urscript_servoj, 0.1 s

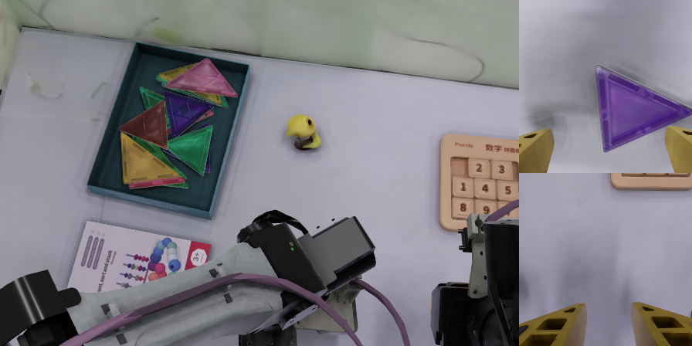R joints 10 53 45 -63 3 6, 189 -206 131, 33 1 -94, 5 -100 1, 30. L joints -53 101 60 -51 -1 28, 171 4 24, -1 4 -100, -99 -15 1, 74. Camera 56 -2 817, 35 4 -94, 11 -99 0
servoj([0.1674, 0.9292, 0.7911, -1.0982, 0.0464, 0.1042]) # right
rq_move(175) # right
servoj([-0.9296, 1.7602, 1.0412, -0.8927, -0.0126, 0.4833]) # left
rq_move(55) # left

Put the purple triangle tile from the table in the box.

servoj([0.1045, 0.9220, 0.8063, -1.1101, 0.0074, 0.0063]) # right
rq_move(173) # right
servoj([-0.9710, 1.7201, 1.0203, -0.8867, -0.0035, 0.4257]) # left
rq_move(54) # left
